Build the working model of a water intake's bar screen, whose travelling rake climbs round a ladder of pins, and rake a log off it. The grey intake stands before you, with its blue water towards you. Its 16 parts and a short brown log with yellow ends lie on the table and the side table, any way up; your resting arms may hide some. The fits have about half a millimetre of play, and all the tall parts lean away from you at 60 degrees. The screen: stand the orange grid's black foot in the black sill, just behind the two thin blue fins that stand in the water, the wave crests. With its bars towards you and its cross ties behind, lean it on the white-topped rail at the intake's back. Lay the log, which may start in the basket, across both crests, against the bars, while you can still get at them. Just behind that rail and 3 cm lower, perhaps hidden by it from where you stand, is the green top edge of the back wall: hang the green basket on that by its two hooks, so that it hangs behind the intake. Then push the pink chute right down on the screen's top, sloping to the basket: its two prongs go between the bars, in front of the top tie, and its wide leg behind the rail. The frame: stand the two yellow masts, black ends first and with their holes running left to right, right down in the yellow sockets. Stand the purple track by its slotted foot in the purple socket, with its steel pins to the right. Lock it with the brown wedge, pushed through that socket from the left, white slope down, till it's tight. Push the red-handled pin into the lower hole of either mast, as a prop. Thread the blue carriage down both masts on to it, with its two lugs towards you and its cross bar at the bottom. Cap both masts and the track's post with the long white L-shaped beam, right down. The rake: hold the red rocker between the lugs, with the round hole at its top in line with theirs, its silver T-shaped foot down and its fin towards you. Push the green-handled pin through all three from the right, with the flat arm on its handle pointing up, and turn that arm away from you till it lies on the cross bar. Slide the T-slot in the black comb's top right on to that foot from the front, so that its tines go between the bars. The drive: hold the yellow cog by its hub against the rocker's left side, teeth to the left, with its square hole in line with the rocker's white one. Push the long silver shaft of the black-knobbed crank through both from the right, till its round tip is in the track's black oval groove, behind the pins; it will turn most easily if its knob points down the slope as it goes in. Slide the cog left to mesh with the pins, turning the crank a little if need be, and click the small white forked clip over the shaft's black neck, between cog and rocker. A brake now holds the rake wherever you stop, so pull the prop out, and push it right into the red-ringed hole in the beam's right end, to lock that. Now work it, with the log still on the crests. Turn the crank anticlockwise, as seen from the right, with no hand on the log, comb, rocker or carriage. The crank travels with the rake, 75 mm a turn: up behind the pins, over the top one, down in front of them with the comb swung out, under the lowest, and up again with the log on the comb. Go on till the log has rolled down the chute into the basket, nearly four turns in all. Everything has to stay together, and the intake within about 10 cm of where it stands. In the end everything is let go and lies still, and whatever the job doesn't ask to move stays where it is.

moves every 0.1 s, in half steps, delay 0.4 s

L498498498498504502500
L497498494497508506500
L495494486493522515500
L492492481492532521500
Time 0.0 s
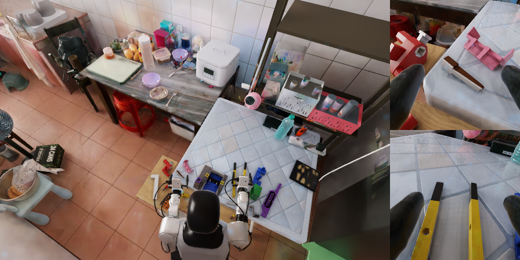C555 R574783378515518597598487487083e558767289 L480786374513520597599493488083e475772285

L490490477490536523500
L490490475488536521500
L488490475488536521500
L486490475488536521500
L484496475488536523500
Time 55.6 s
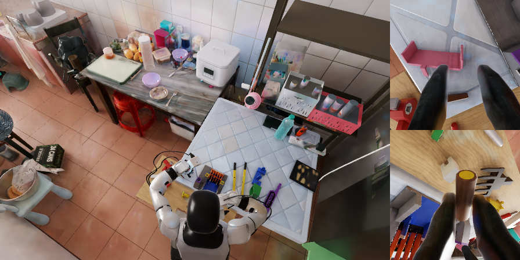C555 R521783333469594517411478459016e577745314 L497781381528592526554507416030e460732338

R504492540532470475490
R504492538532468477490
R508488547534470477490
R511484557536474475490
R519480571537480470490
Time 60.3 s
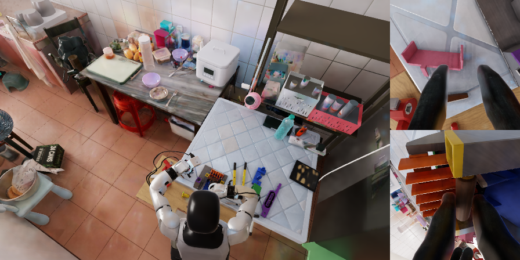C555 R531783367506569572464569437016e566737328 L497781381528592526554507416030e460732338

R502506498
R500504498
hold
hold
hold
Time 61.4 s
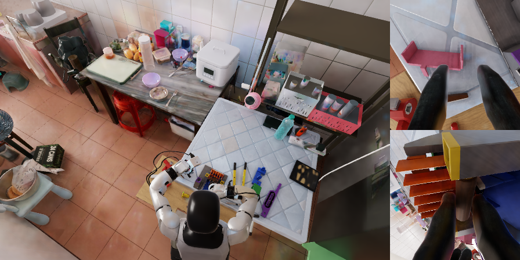C555 R531784366507569572464569437017e565737328 L497781381528592526554507416030e460732338

hold
R500492496
R499486488
R496482480
R498478478
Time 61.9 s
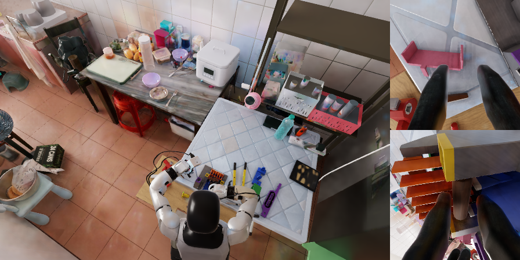C555 R531784366506569572464569437025e566737328 L497781381528592526554507416030e460732338

R497474472
R499470468
R498478478
R499488490498502504500e503476506
R497480514505512516505e505474506
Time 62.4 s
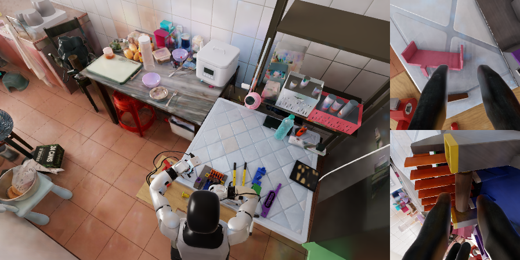C555 R531781363507568573464570438025e566736328 L497781381528592526554507416030e460732338

R497470528510522525505
R496462539515528531500
R497454549519530532500
R499450552521532532500
R499448554521532532500
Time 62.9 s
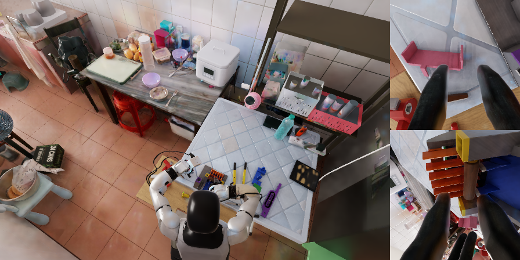C555 R531776362506567574459570441028e567733329 L497781381528592526554507416030e460732338

R497448553521532534500e495482509
R497448553521532534500e493480509
R494462543518528539500
R495480533512522541500
R488490523510512547500
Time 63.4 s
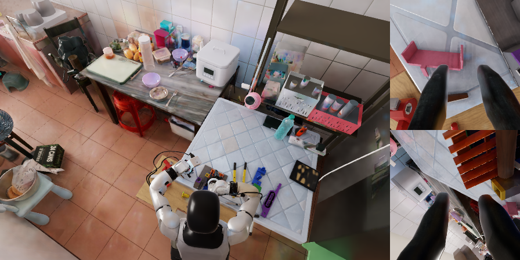C555 R530767372509559580433563461029e567732329 L497781381528592526554507416030e460732338

R486496517508506547500
R485500513507504550500
R481498510507502550500
R481496510509502549500
R481494508509500549500
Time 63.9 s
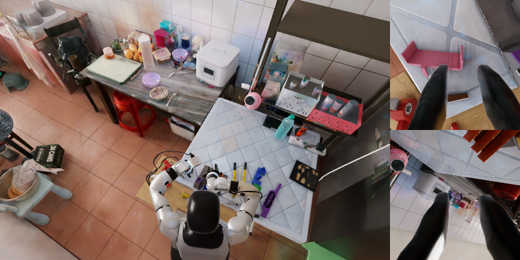C555 R528763379506554584412543478029e567732329 L497781381528592526554507416030e460732338

R480486504511500551500
R480480502513498551500
R478474500513498549500
R480472498513498549500
R480472498513496549500
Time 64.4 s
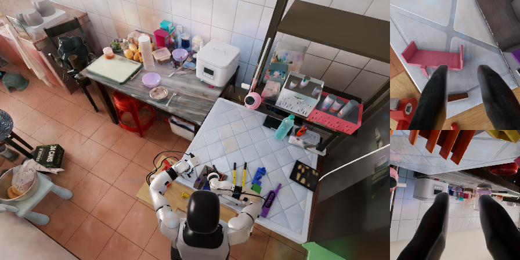C555 R525766379489552585402510481029e571739323 L497781381528592526554507416030e460732338

R480472496515496549500
R482470496515498549500
R486470495515500549500
R500466496517504549500e504518476
R512462499518510546500e506516475
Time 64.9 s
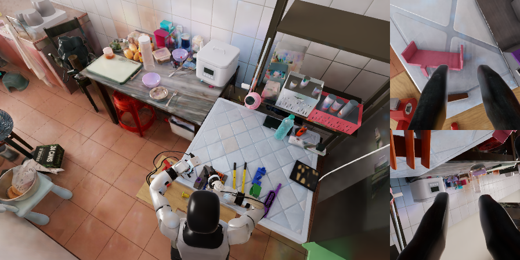C555 R520764378471540587405476479029e574745317 L497781381528592526554507416030e460732338

R524464498518514544500
R530468495518516544500
R534464497520518542500
R536460501520520542500
R538460498520520542500
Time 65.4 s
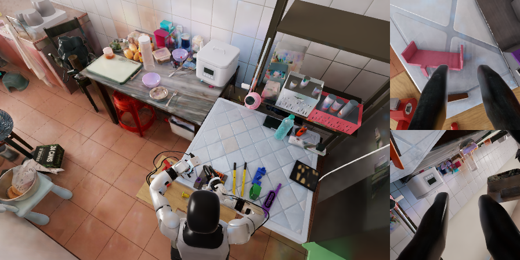C555 R520759377463520591418447479029e574750311 L497781381528592526554507416030e460732338

R540462498520520542500e491516485
R542466496518522541500e489514489
R541474492516522541500
R548498481512526539500
R562512476509532535500
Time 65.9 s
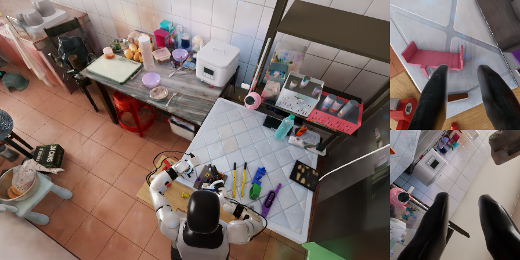C555 R526753377474499596436426481029e572756304 L497781381528592526554507416030e460732338

R571518469507536528500
R573520465506538524500
R550514473505526516500
R548516473505526516500e493506485
R555522469504530518500e493506485
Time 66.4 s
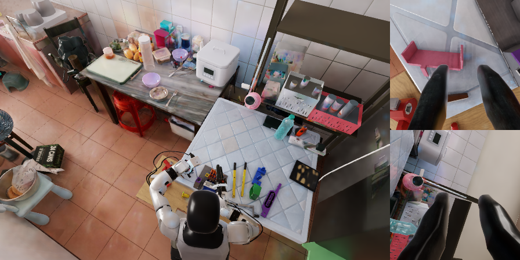C555 R537753374496486599455412486029e569761299 L497781381528592526554507416030e460732338

R544524472500524516500
R547530469498526518500
R553534467500528520500
R546528472500524518500
R550528471500526518500
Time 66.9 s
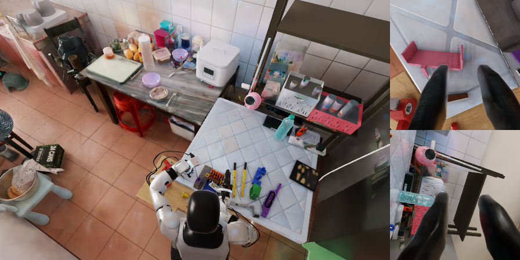C555 R550757368522484596465407493029e566764293 L497781381528592526554507416030e460732338

R555532467500530520500
R544528472500524516500
R547528469500526516500e475508470
R555534465500530518500e469510465
R544528472500524516500
